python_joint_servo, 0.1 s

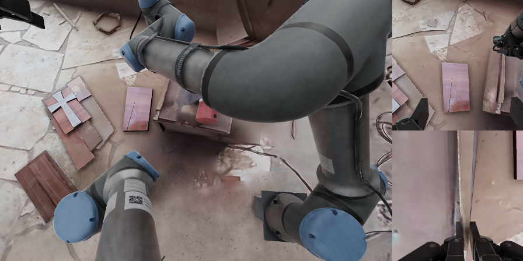R joints -42 -137 -70 -63 89 233, 616 175 213, 3 0 -100, 10 100 0, 9. L joints -44 -54 -111 -84 69 40, 378 371 610, 49 -1 -87, 2 -100 3, 87. Camera 107 4 841, 29 4 -96, 6 -100 -3
right.servo_j([-0.725, -2.388, -1.215, -1.094, 1.547, 4.067])
right.gripper.move(0.009)
left.servo_j([-0.770, -0.942, -1.938, -1.465, 1.209, 0.693])
left.gripper.move(0.087)

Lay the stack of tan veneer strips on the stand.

right.gripper.move(0.003)
